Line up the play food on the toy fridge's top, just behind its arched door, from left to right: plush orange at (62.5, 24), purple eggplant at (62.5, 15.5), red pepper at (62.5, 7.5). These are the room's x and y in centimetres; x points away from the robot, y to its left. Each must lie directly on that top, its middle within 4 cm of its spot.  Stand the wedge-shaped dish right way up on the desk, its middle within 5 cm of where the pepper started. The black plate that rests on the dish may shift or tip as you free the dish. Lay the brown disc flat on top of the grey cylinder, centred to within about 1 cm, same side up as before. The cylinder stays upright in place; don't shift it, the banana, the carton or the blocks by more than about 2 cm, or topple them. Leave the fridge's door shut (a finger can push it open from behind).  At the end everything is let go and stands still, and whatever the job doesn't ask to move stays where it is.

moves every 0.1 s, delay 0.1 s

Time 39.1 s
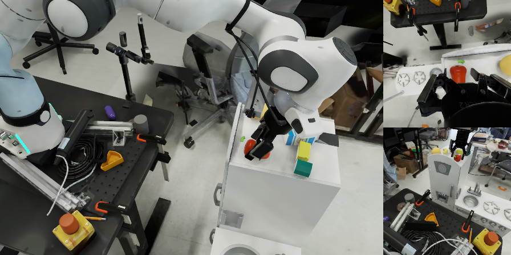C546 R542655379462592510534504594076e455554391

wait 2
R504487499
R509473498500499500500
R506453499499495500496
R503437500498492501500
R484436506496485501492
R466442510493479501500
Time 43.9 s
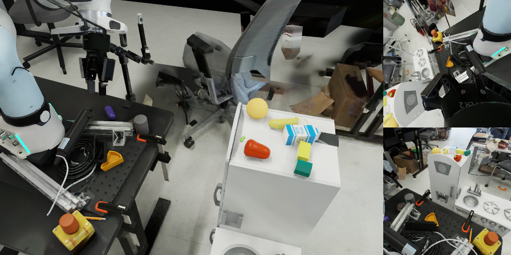C546 R431637416495581441422533552054e352513402

R480494530498486498500
R480497533497485498500
R479499536497484498500
R478503542497481499500
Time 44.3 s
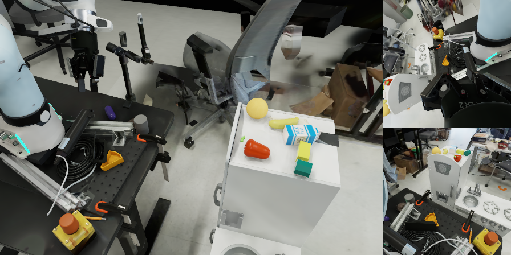C546 R423639422504579438415535539054e348514397

R478508546497480499500
R482509544498483500500
R485515548499482500500
R486520552499480502500
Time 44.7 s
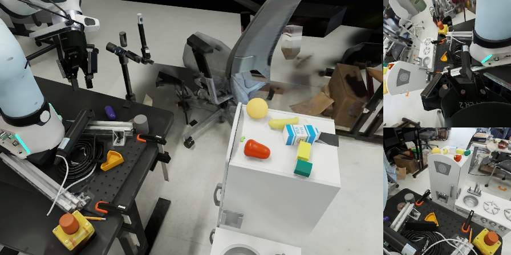C546 R418642428517576437409537520054e350514396

R488517549500484502500
R490521551500482502500
R492525555500479502500
R494521549500483502500
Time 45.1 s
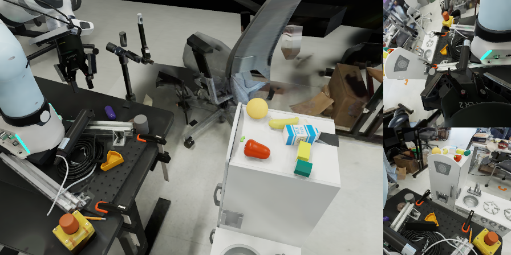C546 R416648434525575439407536505054e355511401

R495527549501482504500
R497530549503482505500
R498527546503485505500
R498528542504487506500e557497541
